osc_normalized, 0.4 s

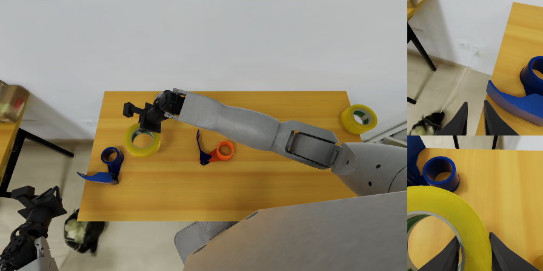R 582 74 152, 30 62 -73, 89 -46 -2, 30. L 504 421 162, 81 -17 -56, -21 -98 0, 17. Base. Head -29 68. Camera 184 24 852, 33 -18 -93, -50 -87 0

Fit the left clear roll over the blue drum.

[0.177, 0.621, 0.031, 0.054, -0.039, 0.208, 1.00, 0.000, 0.000, 0.000, 0.000, 0.000, 0.000, 0.62, 0.000, 0.000, 0.000, 0.000, 0.000]
